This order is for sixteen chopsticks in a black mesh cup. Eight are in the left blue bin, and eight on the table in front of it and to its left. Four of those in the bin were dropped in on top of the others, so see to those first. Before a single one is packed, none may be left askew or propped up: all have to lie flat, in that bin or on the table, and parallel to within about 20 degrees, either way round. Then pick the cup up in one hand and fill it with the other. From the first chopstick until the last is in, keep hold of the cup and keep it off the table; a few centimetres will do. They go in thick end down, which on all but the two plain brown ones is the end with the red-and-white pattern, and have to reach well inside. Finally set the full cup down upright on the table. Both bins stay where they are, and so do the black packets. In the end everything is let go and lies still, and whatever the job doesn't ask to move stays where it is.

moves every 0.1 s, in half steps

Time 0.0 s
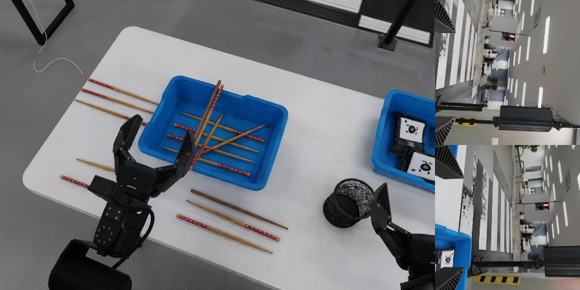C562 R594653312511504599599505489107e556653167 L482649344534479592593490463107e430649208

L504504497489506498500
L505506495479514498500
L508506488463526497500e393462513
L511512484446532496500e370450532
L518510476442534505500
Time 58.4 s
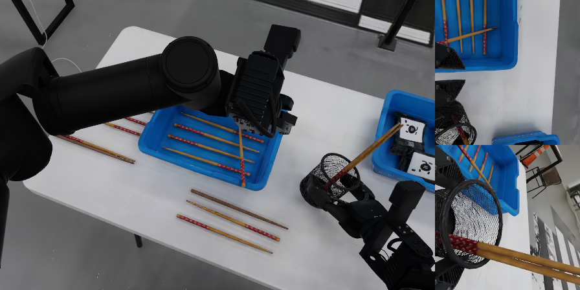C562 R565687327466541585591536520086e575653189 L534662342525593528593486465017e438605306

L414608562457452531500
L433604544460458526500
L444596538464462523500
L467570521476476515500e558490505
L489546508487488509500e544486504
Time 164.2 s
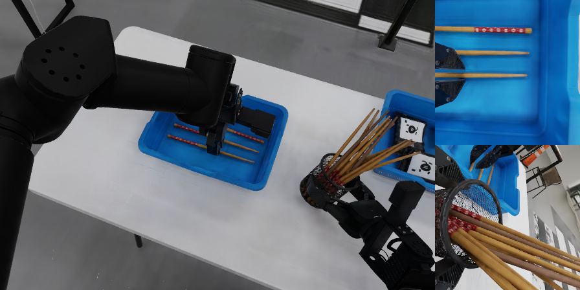C562 R565687327466541585591536520086e575653189 L505707352500600501467501406016e454590310

L500512498
L502506500500500500484
L502502500500500500484
L502500500500500500491
L500500500500500500494
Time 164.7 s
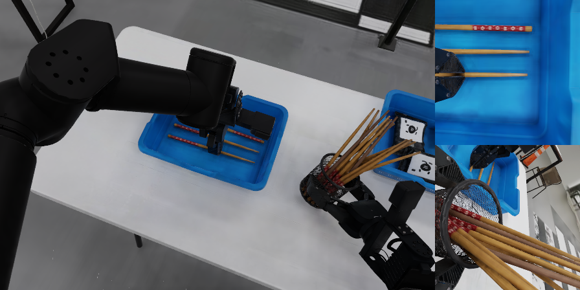C562 R565687327466541585591536520086e575653189 L505708352500600501467501406007e454590310

L500500500500500500494
L500500500500500500495
L500476500
L500454500
L503406504499498496495
L503372504
L510354508503498493494
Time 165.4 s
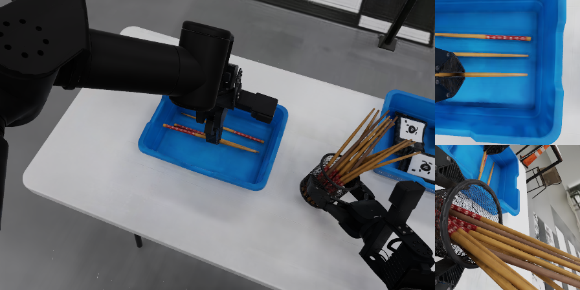C562 R565687327466541585591536520086e575653189 L504689351501600499468500405007e449579310

L515354503503496493495
L545372489504490489495e476450493
L581390476505486483495e495472495
L610414458504482477495
L618426458506480476495
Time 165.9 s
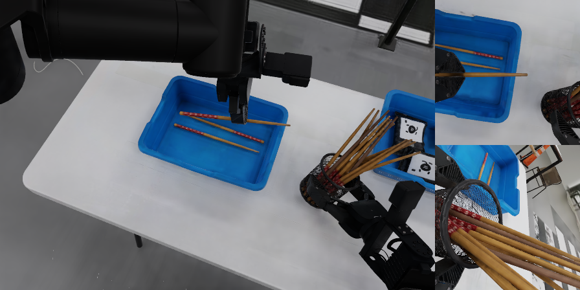C562 R565687327466541585591536520086e575653189 L521661346514599504483507402007e446569309

L622434449503480473495
L620438450500480469495
L621438452494478460495
L621436452492478451495
L615438455489476443495
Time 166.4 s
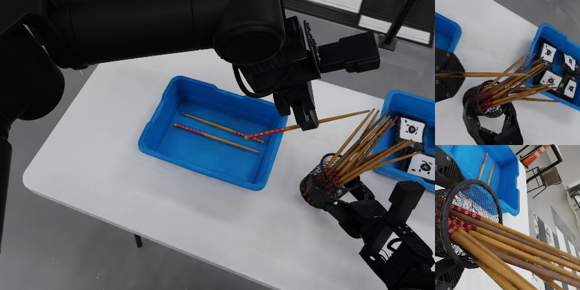C562 R565687327466541585591536520086e575653189 L550646335542590509504508400007e451576310

L615438453486478438495
L619458464486478440495
L624478475486478442495e505614485
L605518495489484457495e527606480
L588546511490488471495
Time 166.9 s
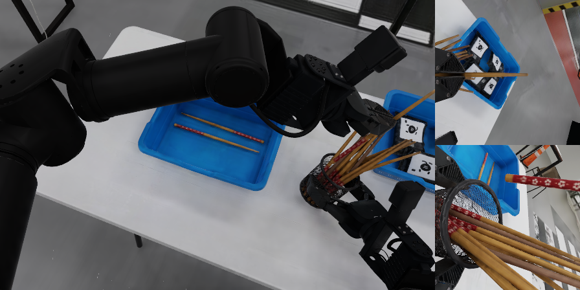C562 R565687327466541585591536520086e575653189 L581637329580558514523492403007e450599308

L557542519495490483495
L533532512496496493494
L513516506
L504504501
hold
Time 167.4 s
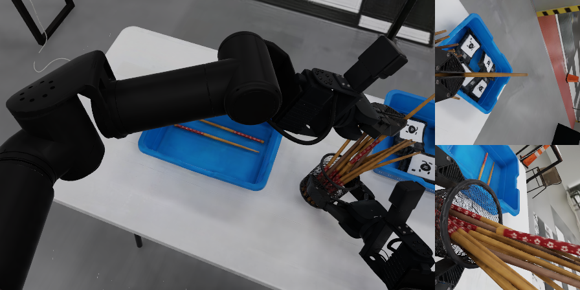C562 R565687327466541585591536520086e575653189 L590643333584552516527487405007e454606306

hold
L491522494
L481542487
L467570480
L463580477
L462582475
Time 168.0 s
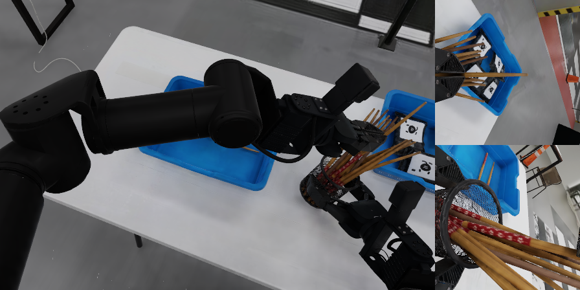C562 R565687327466541585591536520086e575653189 L584654331584551517527488404007e449612304

L464578474
L476554480
L483536487e485524487
L495512493498500498514e494516491
L497502496498498498511
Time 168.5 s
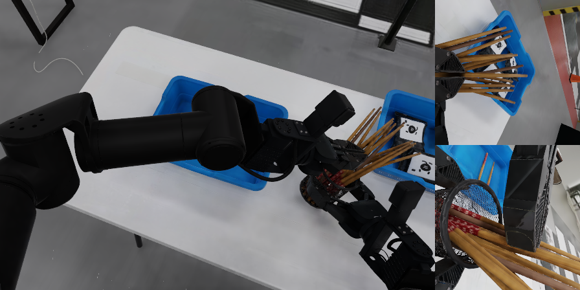C562 R565687327466541585591536520086e575653189 L579666327584552516527487405011e444618301

L500498500500500500508
hold
hold
hold
hold
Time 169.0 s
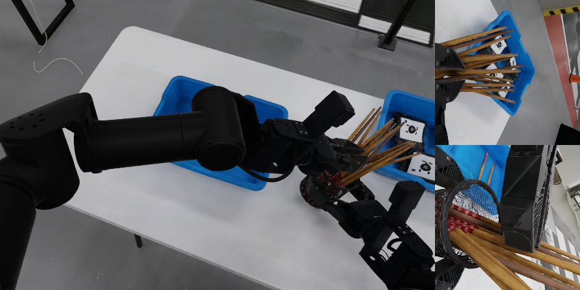C562 R565687327466541585591536520086e575653189 L579666327584552516527486405016e444618301

hold
hold
hold
hold
hold
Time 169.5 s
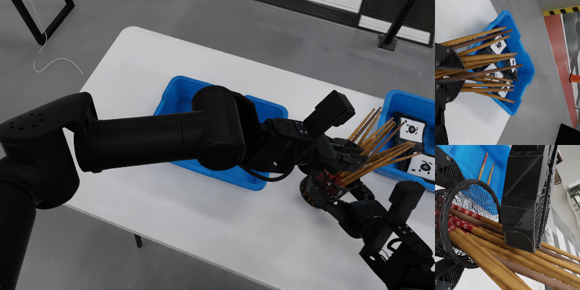C562 R565687327466541585591536520086e575653189 L579666327584552516527487405016e443617301

L479490498500500502500
L458478494501502506500
L420484516504514520500
L391494534507524533500
L378510563511524543500
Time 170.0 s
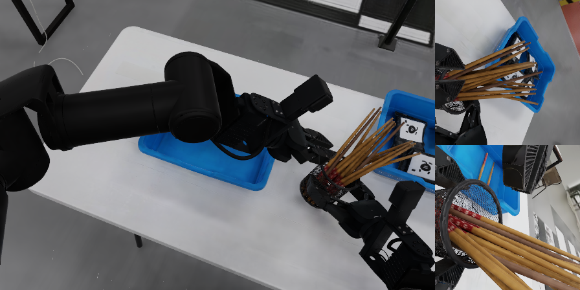C562 R565687327466541585591536520086e575653189 L560665330574567507516493402016e435607304

L385524568511528547500
L384534574512528551500
L382534574512528551500e520444517
L383534570510530549500e523454512
L385536566508528549500
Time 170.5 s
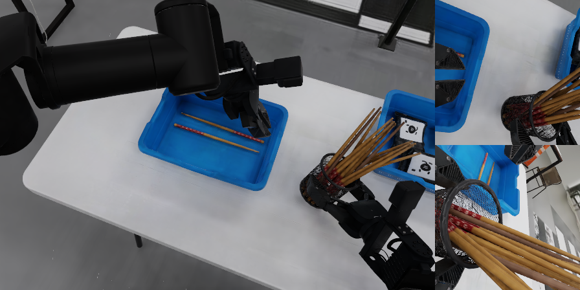C562 R565687327466541585591536520086e575653189 L529674347538592498488502401016e438592309

L385546568510528551500
L388554565510530551500
L419576545508524541500
L452592526506518531500
L478578502502512518500
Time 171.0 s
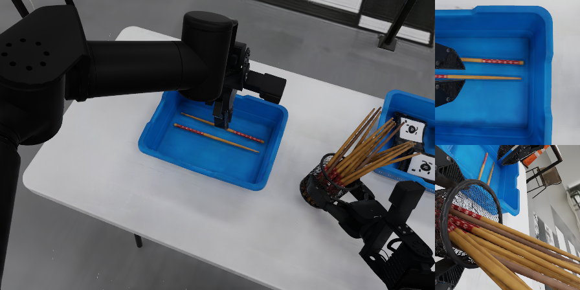C562 R565687327466541585591536520086e575653189 L510688360504600501467502406016e449589310

L489556494500504510500
L496526499
L499512496
L498506498
L498506498
L498506498
L498506498
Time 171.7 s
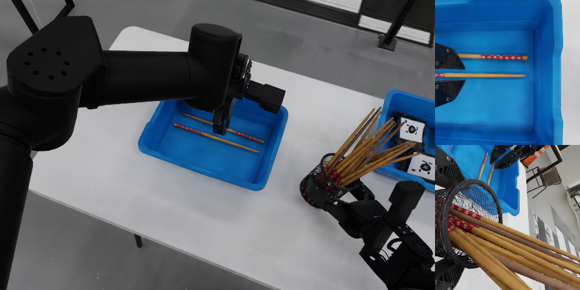C562 R565687327466541585591536520086e575653189 L509695360500600501466501406016e452593309

L500504498
hold
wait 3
L500516500
L500534500
L499544496
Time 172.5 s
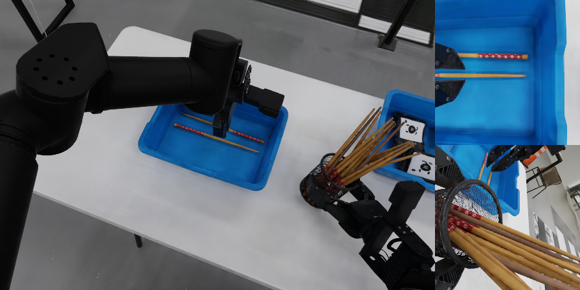C562 R565687327466541585591536520086e575653189 L509700359500600501465501406016e454595309

L499546496
L500538498
L500530498
L500520500
L500512500
